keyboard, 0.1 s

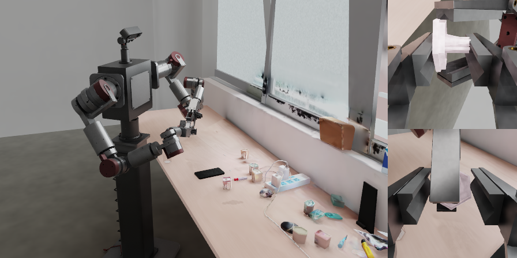R -26 640 1732, 24 30 92, 97 0 -25, 38. L -33 648 1725, -22 52 -82, -12 -85 -51, 26. Camera 869, 0 34 94, 100 0 0

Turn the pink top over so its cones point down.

R> z39 L> x11
